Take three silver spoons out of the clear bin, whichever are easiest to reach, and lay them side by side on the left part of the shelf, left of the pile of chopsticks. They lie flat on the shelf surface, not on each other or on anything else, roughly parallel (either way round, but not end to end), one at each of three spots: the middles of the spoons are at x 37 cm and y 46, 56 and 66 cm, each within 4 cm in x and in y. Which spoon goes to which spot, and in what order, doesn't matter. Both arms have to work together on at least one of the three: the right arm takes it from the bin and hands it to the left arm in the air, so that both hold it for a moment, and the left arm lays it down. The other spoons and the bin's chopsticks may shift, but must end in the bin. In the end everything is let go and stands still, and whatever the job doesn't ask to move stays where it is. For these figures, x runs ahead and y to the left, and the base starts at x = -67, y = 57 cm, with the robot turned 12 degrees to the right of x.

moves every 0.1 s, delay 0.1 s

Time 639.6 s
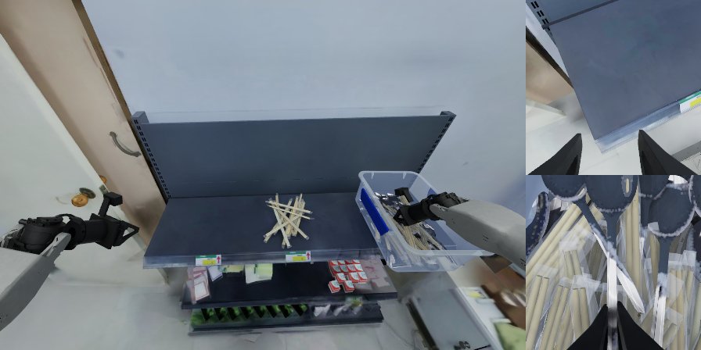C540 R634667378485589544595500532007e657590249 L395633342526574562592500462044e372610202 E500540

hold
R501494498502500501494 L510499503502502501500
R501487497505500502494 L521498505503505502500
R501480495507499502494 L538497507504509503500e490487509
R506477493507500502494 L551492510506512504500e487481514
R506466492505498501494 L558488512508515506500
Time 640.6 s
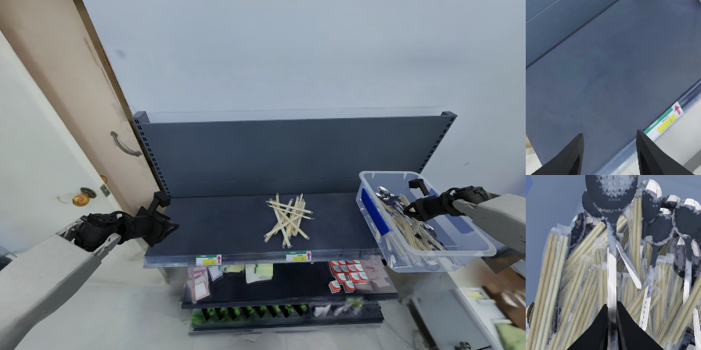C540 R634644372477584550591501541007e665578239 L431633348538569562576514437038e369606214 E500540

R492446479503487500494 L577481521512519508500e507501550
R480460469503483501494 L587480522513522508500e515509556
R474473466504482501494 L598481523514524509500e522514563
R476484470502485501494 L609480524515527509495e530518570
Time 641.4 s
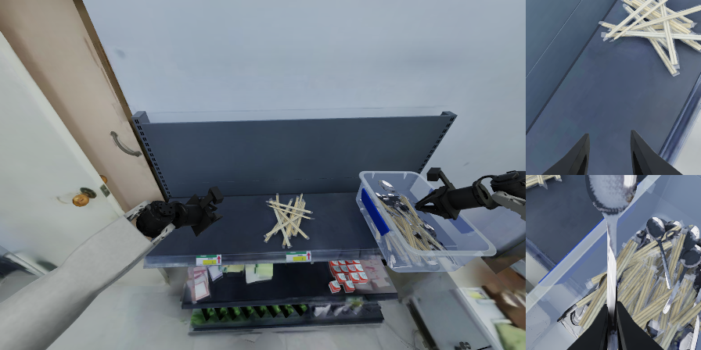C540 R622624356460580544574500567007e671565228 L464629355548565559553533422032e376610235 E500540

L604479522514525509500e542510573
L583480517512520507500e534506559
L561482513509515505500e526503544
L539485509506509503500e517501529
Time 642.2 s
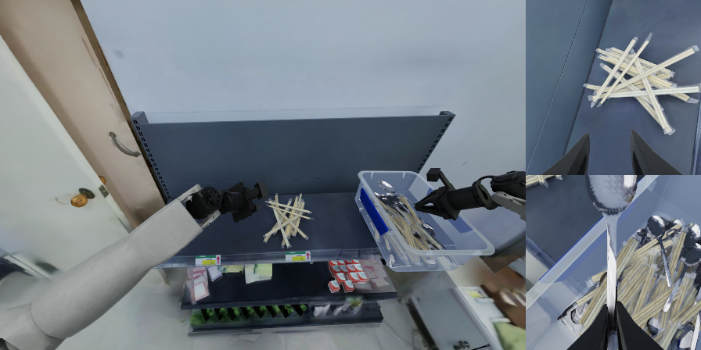C540 R622624356459580544574500568007e671565228 L494623361557561555530547417032e388614255 E500540

hold
hold
R494501503501496497494 L511501501503501500500
R489501506502493495494 L523500502506502500500
R477502513503486491494 L543500502510505500500
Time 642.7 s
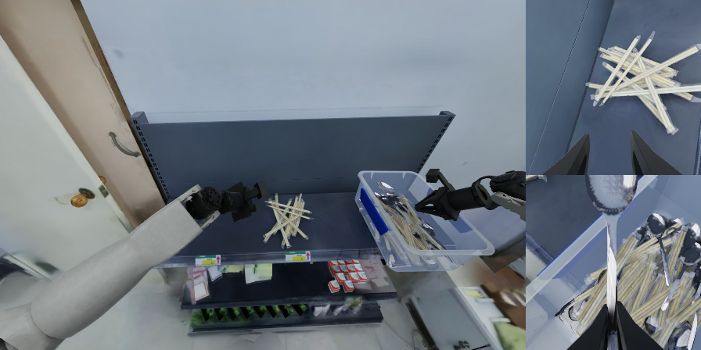C540 R621625356461582543570496571007e670567231 L495624362556559558529551419032e390615257 E500540

R469502519504481488494 L562499501512508499500
R461501524506478487494 L572496503515510499494
R458500526506476487494 L575494505516510499494
R458500526506475486494 L576495505516509499495
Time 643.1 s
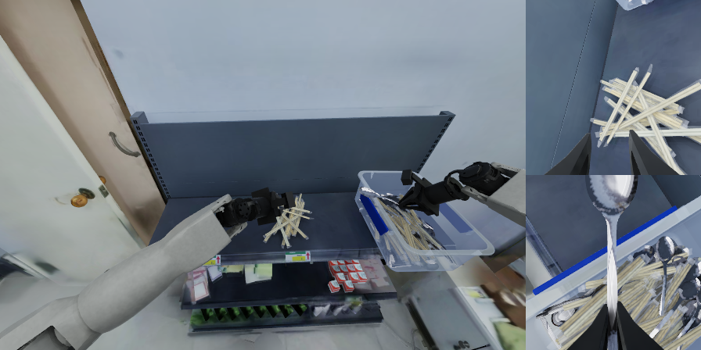C540 R609628363465587536543481588007e666573242 L520625362563548560520566427026e402621263 E500540

R459498528506476485494 L576494505516509499500
R461497525506477486494 L576495507515508499500
R463497524506479488494 L575496509513507499500e556512523
R471497519504484491494 L570498514509505499500e559510522
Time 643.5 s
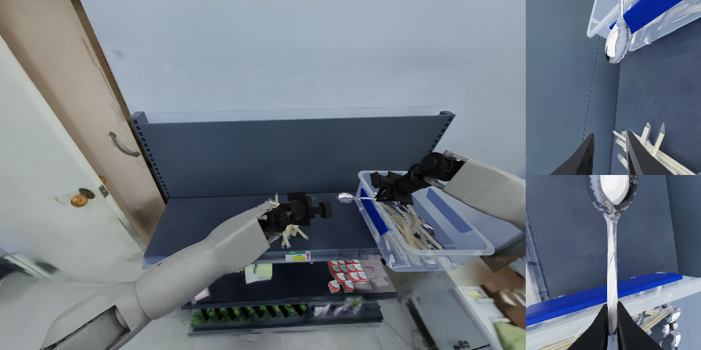C540 R594630371473591532506469595007e659577256 L548626365570536562512579440025e420626272 E500540

R479497514503489493494 L568500516505504499500
R490497508502495497494 L553499516502502499500
R497497504 L541497512
R501499501 L522496506
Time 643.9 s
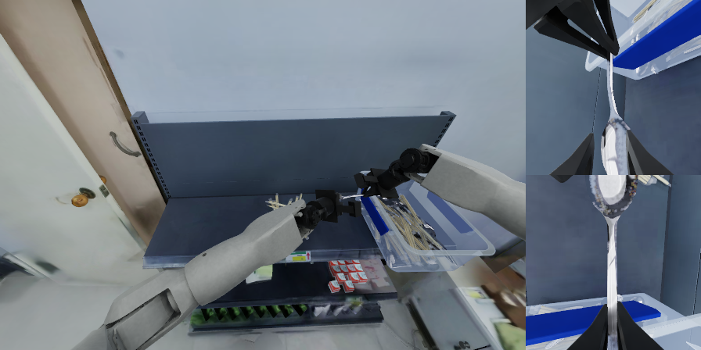C540 R589629375475592531495466594007e655578263 L570627369573533560511581442025e437628278 E500540

R502499501 L507497503
R501499501 L499499502
L499500502
hold
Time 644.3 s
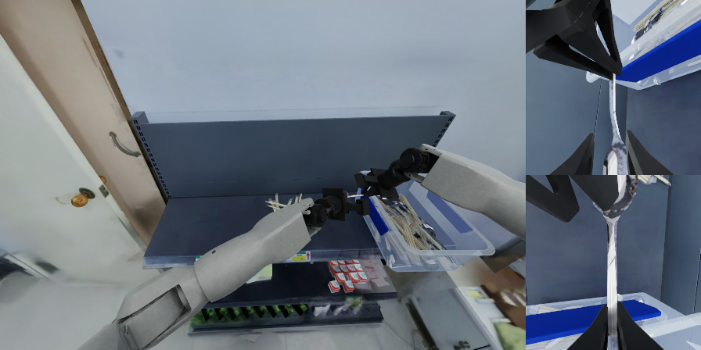C540 R589629375475592531495466594007e655578263 L571626370573532560512581443025e441628279 E500540

hold
hold
hold
hold
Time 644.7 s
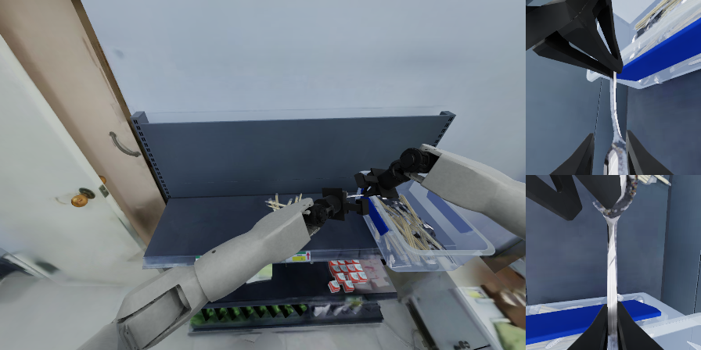C540 R589629375475592531495466594007e655578263 L571626370573532561512581443025e441628280 E500540

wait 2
L506504505499501499500
L512508511498502498500
L515512515497502498500
L520508512498502497500
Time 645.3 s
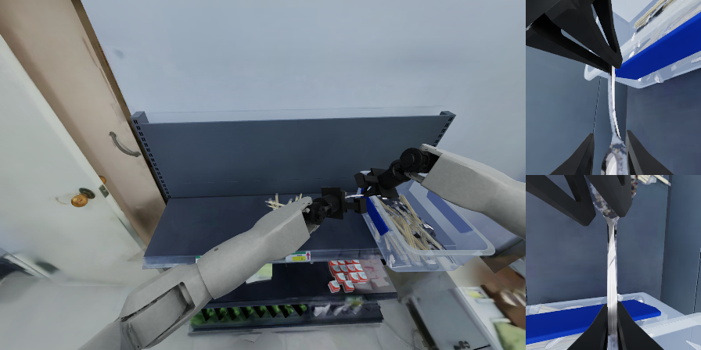C540 R589629375475592531495466594007e655578263 L572629374574533559511581442025e443627280 E500540

L513503507
L506501502
L502499499499501500475
L499500500499500500475
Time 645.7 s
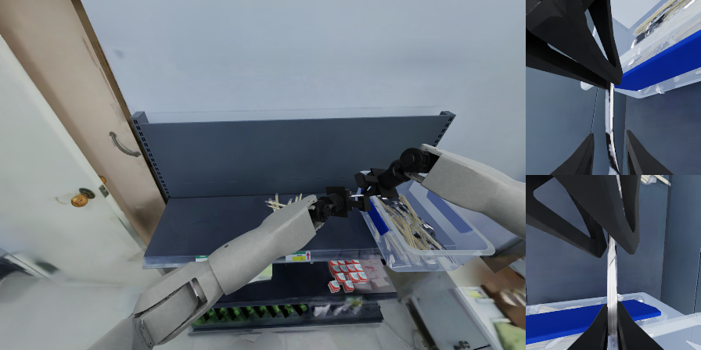C540 R589629375475592532495466594007e655578263 L578631376575532558512579441012e448627281 E500540

L499499500500500500489
L500500500500500501492
L500501500500500501492
L500500499500500500492
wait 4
R501501500500500500518
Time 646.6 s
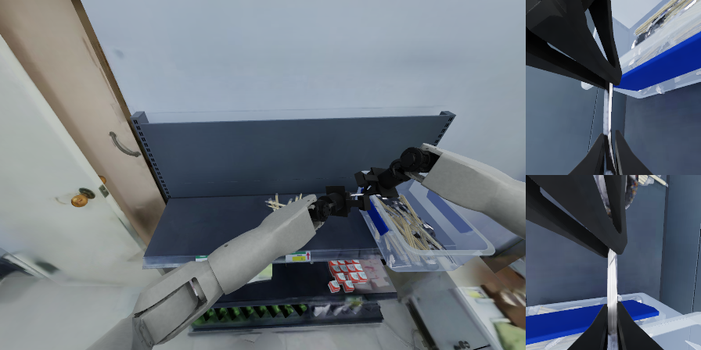C540 R589629375475591532496466594007e655578263 L577630376575531558513579440009e448627282 E500540

R501500500500500500518
R500499501500500500514
R499498502 L500500501500500500494
R499499501 L500500501500500500494
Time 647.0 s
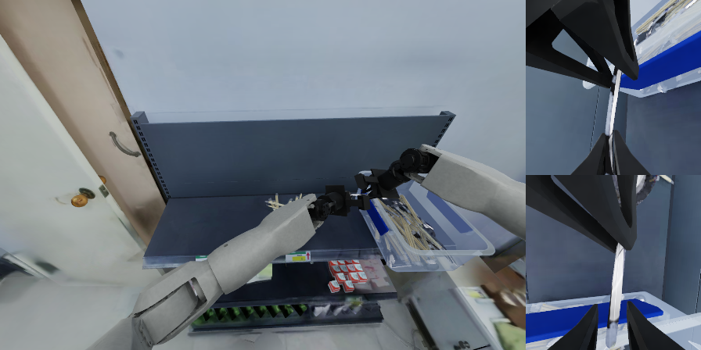C540 R589630374476592531494467594023e655578263 L577630376575532558512580441006e448627282 E500540

R499499500 L501500500500500500494
R499499500
R501490497
R504481494
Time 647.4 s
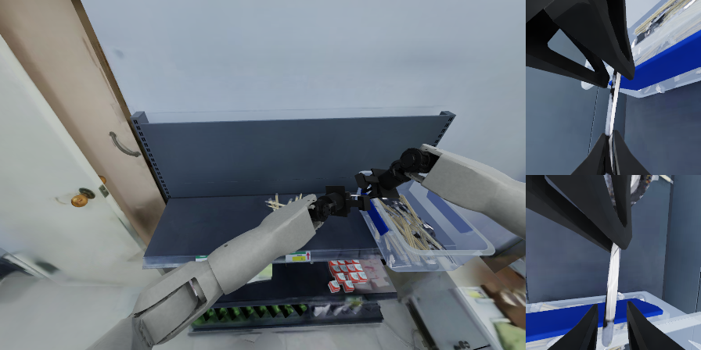C540 R589630374475592531495467594023e655577262 L577630376575532558512579441006e448627281 E500540

R520474494498507503508 L489500500498497499494
R533472496496513506508 L478501500496495498494
R545486502494520509506 L457503500494491497494
R552500507492524511500 L442509499491488497494
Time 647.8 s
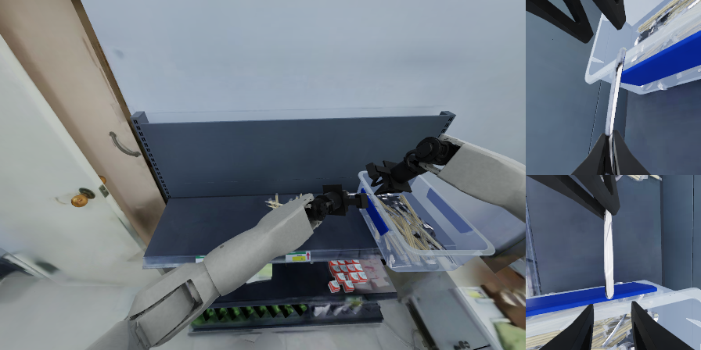C540 R598619373472591530511472595031e658574259 L570628377573532561518576438006e443629278 E500540

R552510509491525511500 L431512497489485497494
R550516508489525512500 L428512496488484497494
R548521510490524512500e498513498 L428510495489484496494
R548523511491523511500e496515500 L429510495489485496494
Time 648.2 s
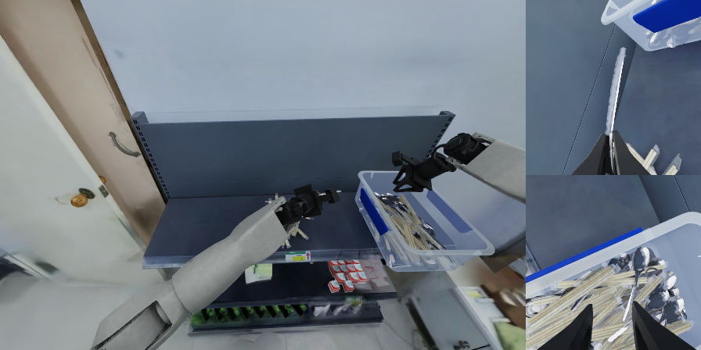C540 R616621377467590530544487589031e660575256 L546630377562538569534566433006e432632270 E500540

R538537508493517508500 L429511494488485497494
R528549505494511505500 L429511494488485497494
R518550504496505503500 L430510494489485496494e479510466
R511547504 L430510494489485496494e483509467
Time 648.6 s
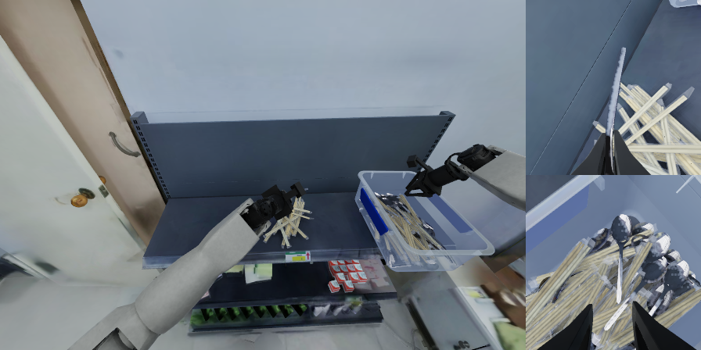C540 R632633381465588531563498578031e658580256 L517632377548546575553553433006e420635259 E500540

R506538503 L432513492487485496494
R503530501 L435513491487485496494
R500521500 L432511493488485496494
R500517499 L430509495489485496494
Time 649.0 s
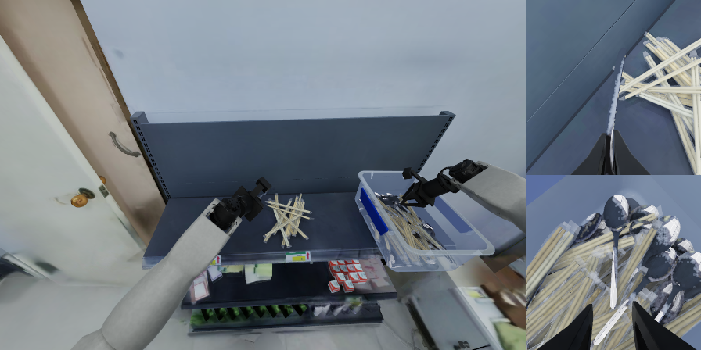C540 R635647383464589530563499577031e655585259 L485635376534557575572536441006e412637248 E500540

R499510499 L431510495488485497494
R499505499 L433510494488485497494
R499502500 L422511494486482497494e417434502
L396507499486474498494e418430498
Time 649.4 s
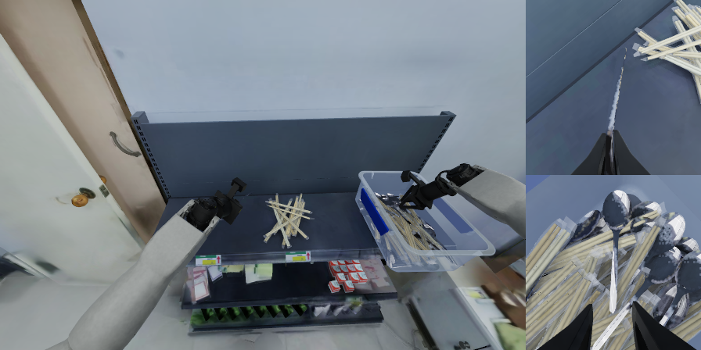C540 R635649382464588530563500577031e654586259 L472639373528563572580525446006e402632244 E500540

L382513498486467501494e429437493
L377523495486462502494e445450489
L386534492488458505494e471477486
L400542490491456508494e496502487
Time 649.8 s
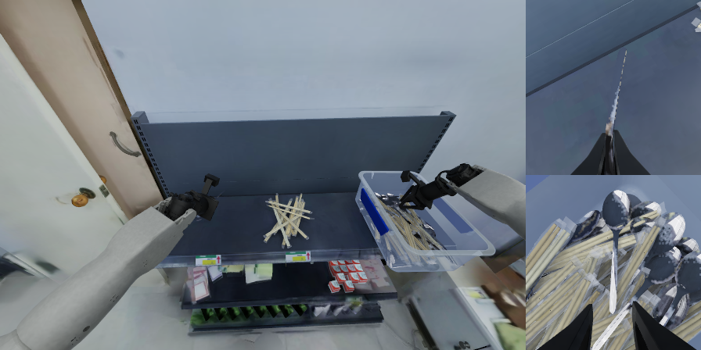C540 R635650383464588530563500577031e654586259 L441641375505571570594521473006e388621243 E500540

L423547488494458510494e516520491
L446551486495461510494e530531496
L465545488497469508494e549547493
L478536491498477506494e564555489
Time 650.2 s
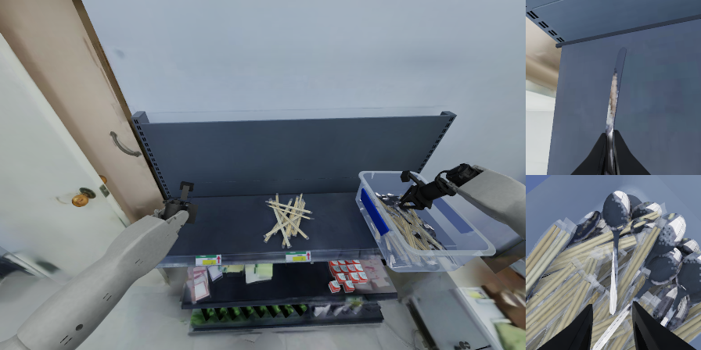C540 R635650383464588530563500577031e654586259 L419653373469572562594531511006e392625241 E500540

L489524493499486503494e550542490
L497520492498492501494e534527492
L504515494498497500494e517513495
L504508496
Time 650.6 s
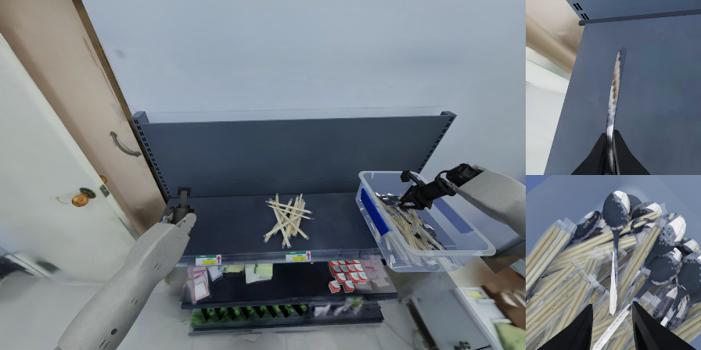C540 R635650383464588530563500577031e654586259 L417658372460571558592533522006e403635239 E500540

L498501499
L497499500
hold
hold
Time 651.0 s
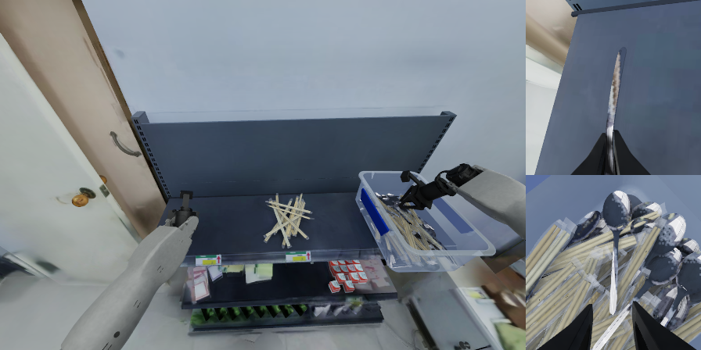C540 R635650383464588530563500577031e653587260 L417659371460571558591534522006e404636238 E500540

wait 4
R495507505500501500495 L500505500
R489514509500502500495 L500510499
R483522513500503500490 L500517499
R479526514500503500493 L500522498
R484527511 L500523498
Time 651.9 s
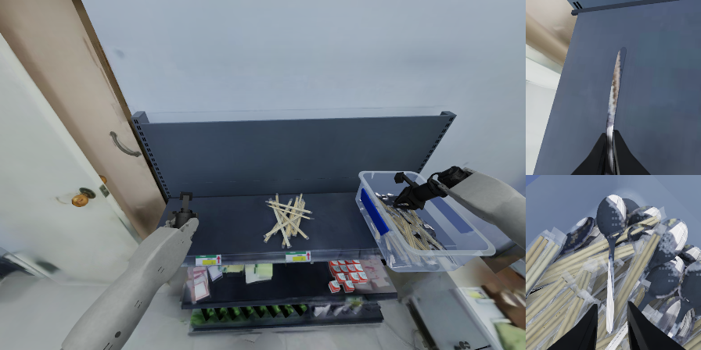C540 R631657387466588532566498575019e650590262 L417664371460571558591534522006e404636238 E500540

R489527506 L499521498
R495520503 L500516498
R499513501 L500511499
R500509501 L501509499
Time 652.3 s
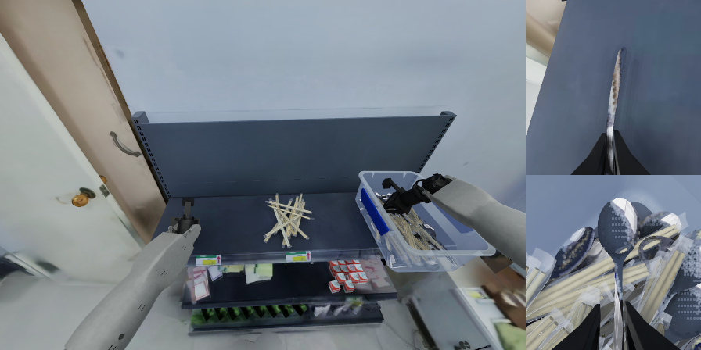C540 R626665389465588531566500575019e646594266 L416670371459571558591534522006e404636237 E500540

R500508502 L501509499
R500505501 L501509499
R499501501 L501510499
L501507499
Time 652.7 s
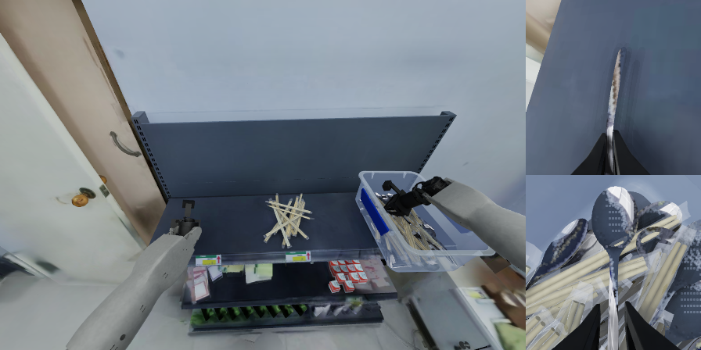C540 R628667389466589531567499574019e645595266 L416673371459571558591534523006e404636237 E500540

L502504499
R499499501500500500481 L502501500500500499520
R499499501500500500481 L502501500500500499520
R499499501500500500493 L501501500500500500517
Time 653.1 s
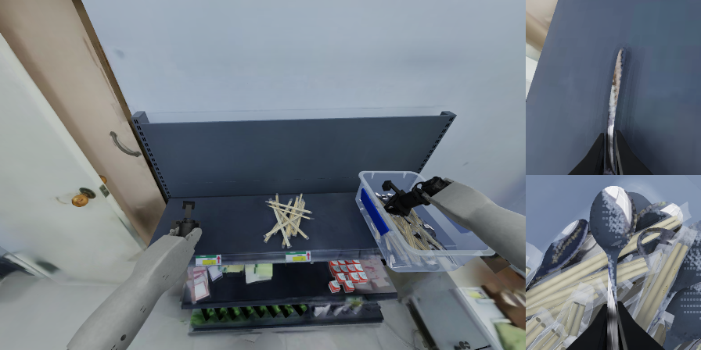C540 R628667389466589531567499574008e645595266 L416673371459571558591534522016e404636237 E500540

R500500500500501500494
R501500500500501500494
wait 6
R501493498502500503494 L501489497
R503486496504500505494 L502477494
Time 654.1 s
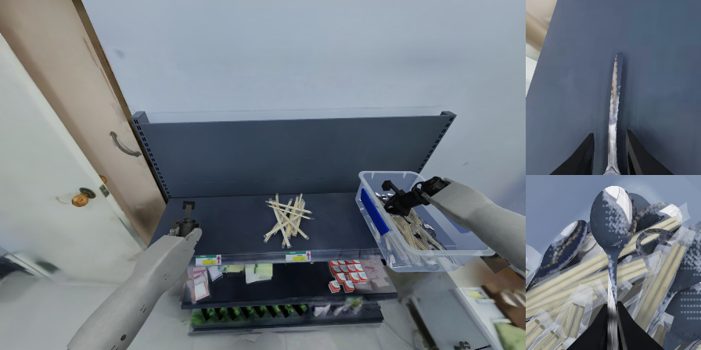C540 R627667389465588532567500574007e646595265 L416673370459571557591535523025e403636236 E500540

R506479493504499505494 L500462488500503498500
R511474492505500505494 L497453485500505496500
R510460491503501503494 L483452475500513493515
R508449489 L473457468500520490515
